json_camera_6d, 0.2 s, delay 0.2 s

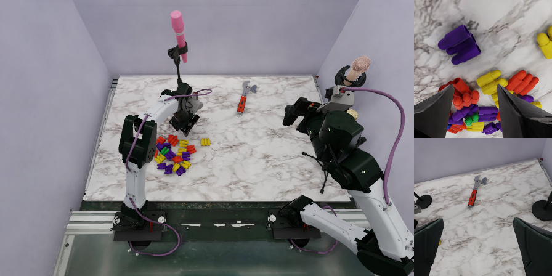R 289 -86 683, 3 -77 63, 98 14 13, 87. L -114 -33 1058, 16 35 92, 79 52 -34, 51. Camera 947, 0 -51 -86
{"right": {"position": [0.289, -0.086, 0.683], "rotation": [0.190, -0.617, -0.764, 0.981, 0.142, 0.130], "gripper": 0.087}, "left": {"position": [-0.114, -0.033, 1.058], "rotation": [0.599, -0.777, 0.195, 0.785, 0.521, -0.336], "gripper": 0.051}}

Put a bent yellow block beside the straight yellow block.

{"right": {"position": [0.289, -0.086, 0.683], "rotation": [0.191, -0.616, -0.764, 0.981, 0.142, 0.131], "gripper": 0.087}, "left": {"position": [-0.114, -0.034, 1.025], "rotation": [0.820, -0.571, -0.034, 0.477, 0.715, -0.511], "gripper": 0.052}}
